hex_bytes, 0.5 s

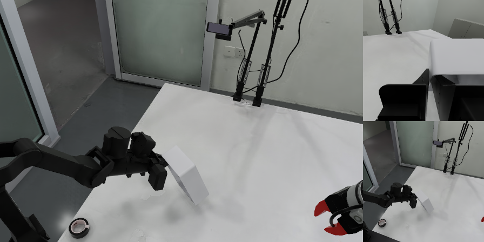R -20 666 594, 84 34 42, 49 -14 -86, 1. Camera 809, 2 65 76, 100 -3 0

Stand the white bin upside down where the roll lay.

7E280B8B37C396B8B5FFF
